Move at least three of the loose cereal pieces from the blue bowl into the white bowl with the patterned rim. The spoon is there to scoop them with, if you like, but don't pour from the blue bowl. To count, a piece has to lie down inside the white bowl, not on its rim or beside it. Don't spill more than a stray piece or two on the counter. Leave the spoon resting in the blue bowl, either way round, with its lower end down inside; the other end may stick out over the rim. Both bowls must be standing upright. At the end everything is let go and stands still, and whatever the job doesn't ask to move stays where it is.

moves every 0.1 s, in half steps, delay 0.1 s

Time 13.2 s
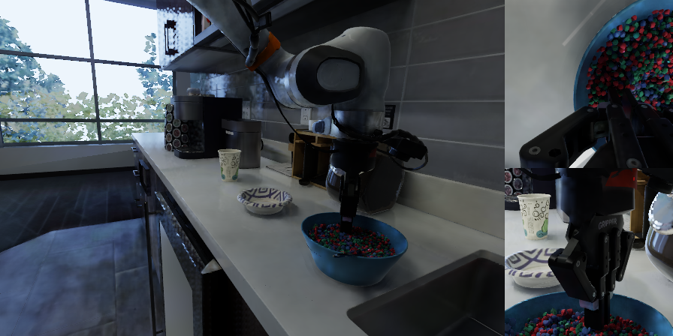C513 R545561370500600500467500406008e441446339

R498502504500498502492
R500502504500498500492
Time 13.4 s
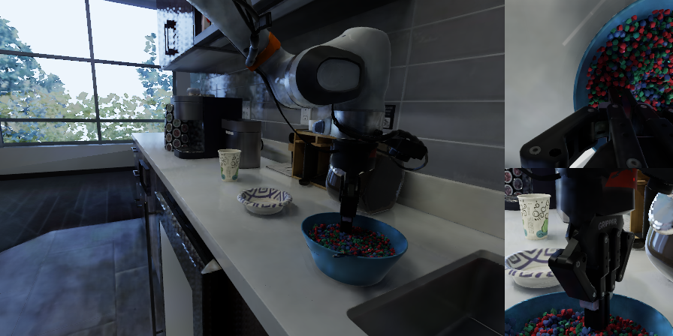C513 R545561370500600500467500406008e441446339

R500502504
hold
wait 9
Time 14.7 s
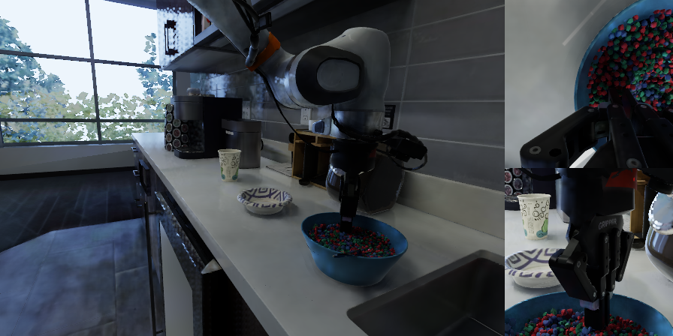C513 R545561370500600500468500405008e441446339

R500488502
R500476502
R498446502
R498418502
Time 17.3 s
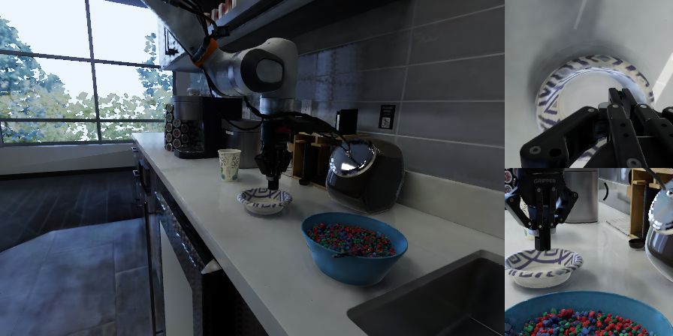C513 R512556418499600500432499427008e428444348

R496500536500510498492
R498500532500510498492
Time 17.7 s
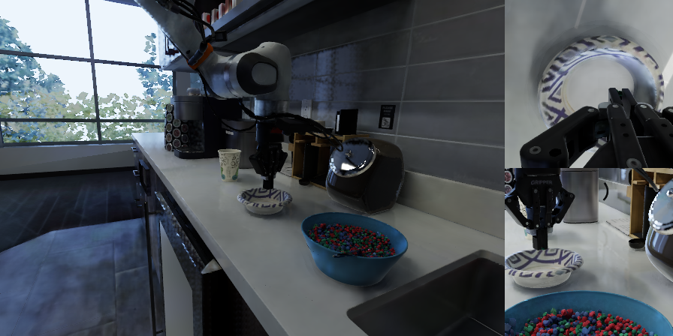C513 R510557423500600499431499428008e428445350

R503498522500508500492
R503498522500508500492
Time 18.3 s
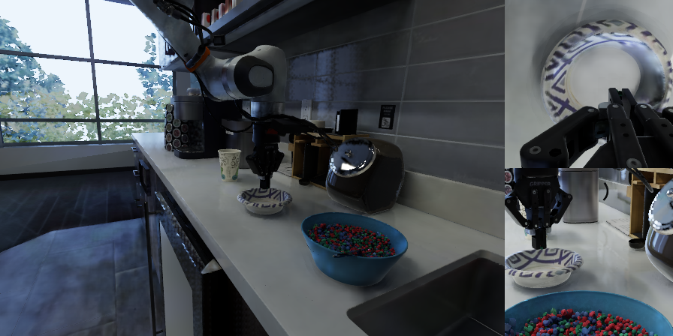C513 R508557426500600499430499428008e427446351

R510494506502508500492
R510494506502506500492
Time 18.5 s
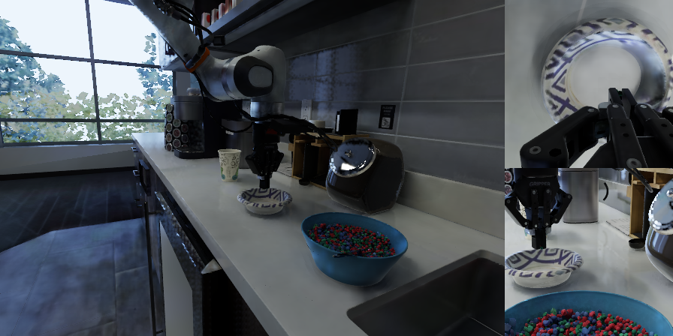C513 R508557426500600499430500429008e427446352

R510494506502506500492
R510494506502506500492
R510494506502506500492
R510494506502506500492
R508494504500506500492
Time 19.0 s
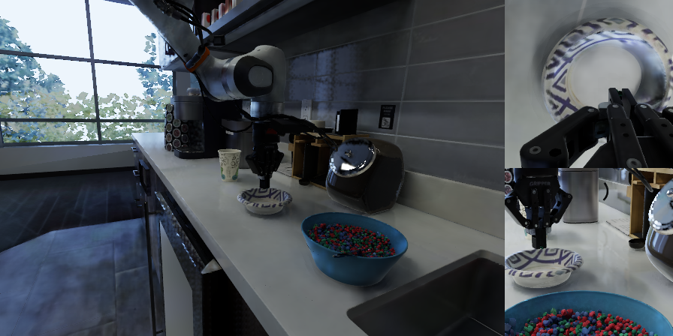C513 R508557426500600500429500429008e427446352

R508496502
R506500498
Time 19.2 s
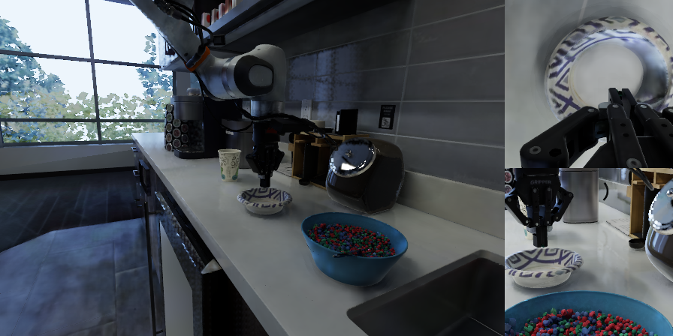C513 R509557427500600500429500430008e427446352

R506500496
R504500496
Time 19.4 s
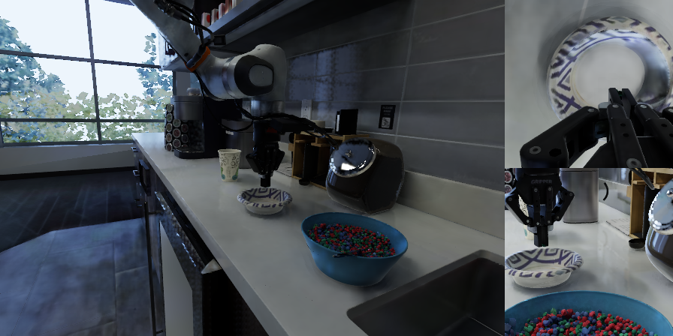C513 R509557427501600500428500430008e427447352

R504500496
R504500496
R504500496
R504500496
R502498496
hold
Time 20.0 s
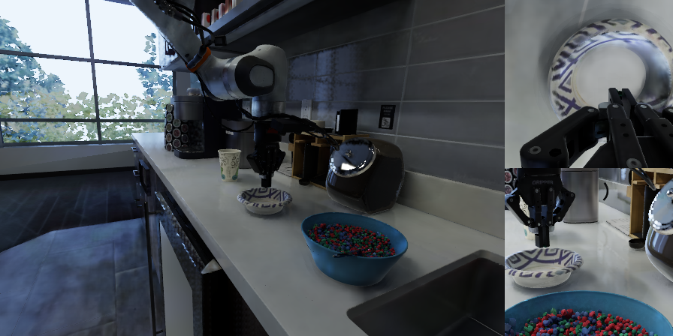C513 R510557427501600500428501430008e427447352

R498498498
R496498498
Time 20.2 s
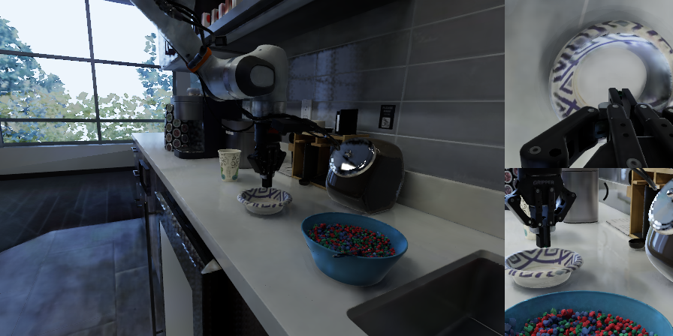C513 R510557427501600500428501431008e428447352

R496498496
R494498496
R494498496
R494518498
R494534500
R494544502
R494542502
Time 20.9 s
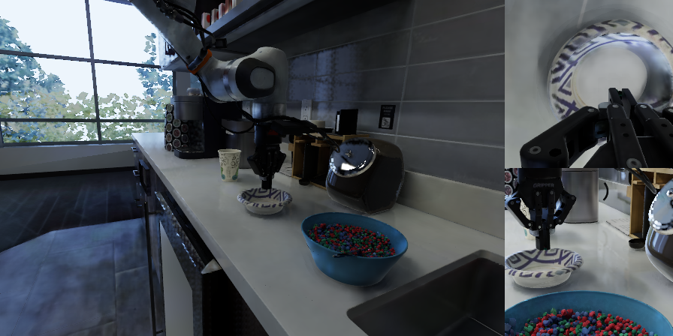C513 R509560427500600499427499431008e428448353

R498536506
R498528506
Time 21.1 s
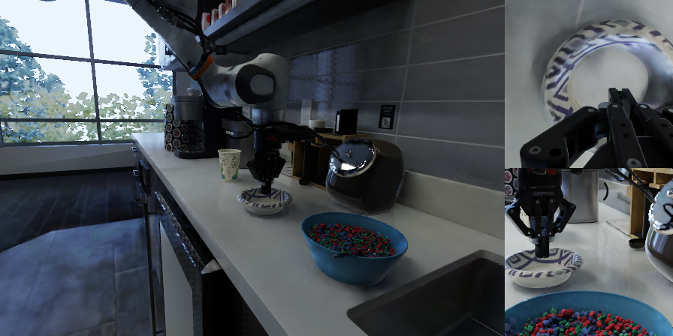C513 R509562426500600498427499431008e428449354

R496522508
R496520508
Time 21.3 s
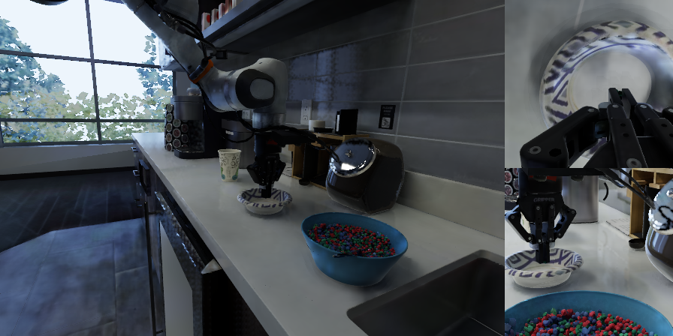C513 R510564426500600498427498432008e428450355

R496520508
R496522506
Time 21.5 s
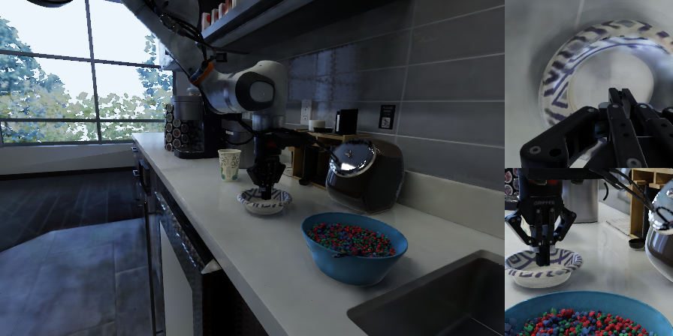C513 R510566426500600498427498432008e429451356

R496520506
R496514504
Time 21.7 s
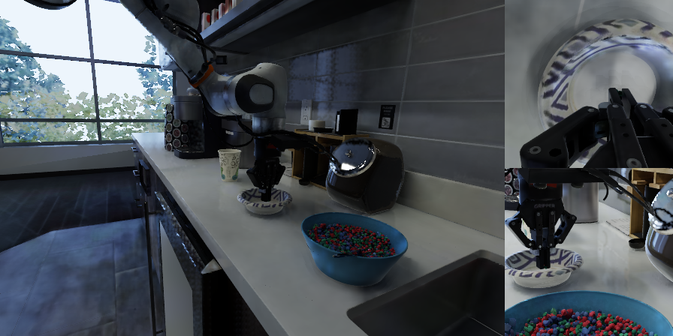C513 R510568427500600498427499432008e429451357

R496508504504496500492
R496504504504496500492
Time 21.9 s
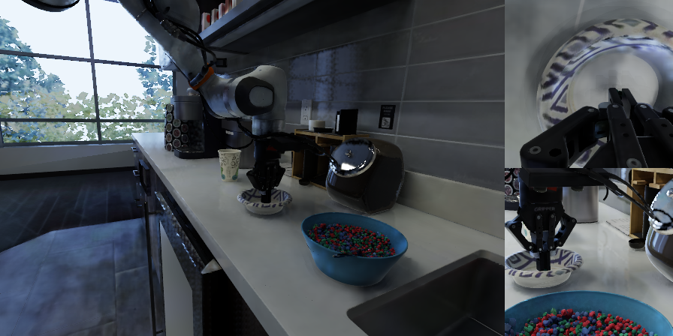C513 R510568427500600498427498432008e429452357

R496502504504496500492
R494502504504496502492
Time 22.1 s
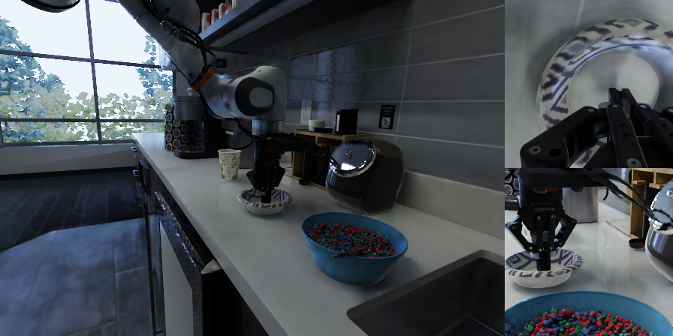C513 R510568427500600498427499432008e429452357

R494502504504496502492
R496502502
hold
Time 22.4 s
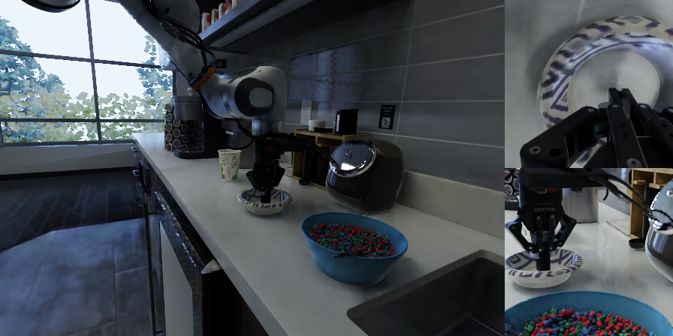C513 R509569427500600498427499432008e429452357

R498500500504496500519
R498500500504496500519
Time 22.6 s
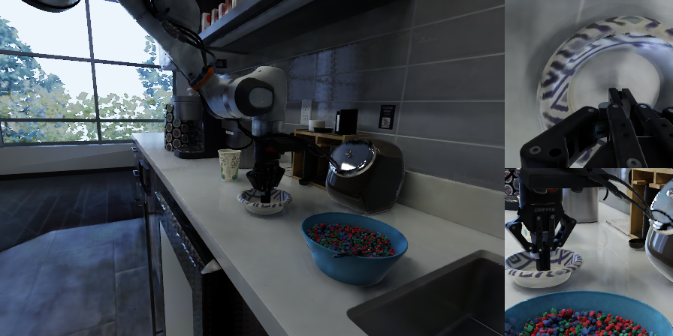C513 R509569427500600498427499432008e429452357

R496500500504496500519
R496502500502496500509
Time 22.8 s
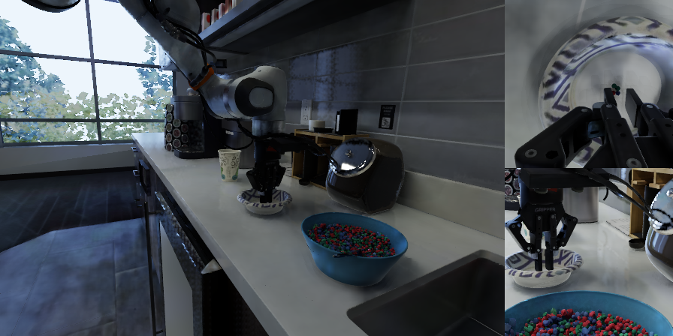C513 R510568427500600499427499432027e429452357

R494502498
R494502498
